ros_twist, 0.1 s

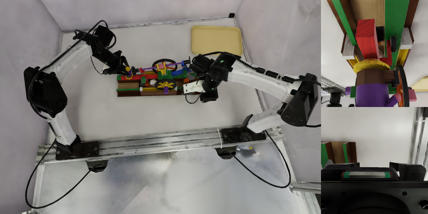R 174 -210 147, 3 4 -100, -100 5 -3, 58. L 334 129 153, -8 -54 -84, 99 -16 1, 30. Camera -145 5 885, 36 -2 -93, -9 -100 -2

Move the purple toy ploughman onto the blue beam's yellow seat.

right_twist: {linear: {x: 0.000, y: 0.000, z: 0.000}, angular: {x: 0.00, y: 0.00, z: 0.00}}
right_gripper: {position: 0.058}
left_twist: {linear: {x: 0.010, y: 0.004, z: 0.046}, angular: {x: -0.08, y: -0.06, z: 0.00}}
left_gripper: {position: 0.024}
